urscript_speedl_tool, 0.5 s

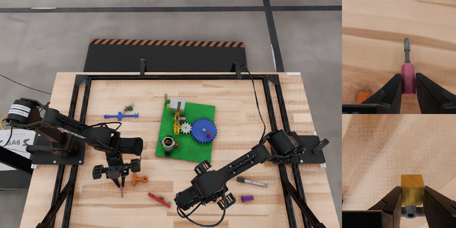R 174 987 160, 28 94 18, -55 0 84, 18. L -202 992 157, 12 70 -70, -99 0 -17, 11. Camera 1042, 0 91 42, 100 1 0

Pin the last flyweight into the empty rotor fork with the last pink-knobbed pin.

speedl(in_tool([-0.007, 0.027, -0.014, 0.00, 0.23, 0.05]), a=5) # right
rq_move(250) # right
speedl(in_tool([0.004, -0.042, -0.028, 0.17, -0.06, -0.05]), a=5) # left
rq_move(255) # left
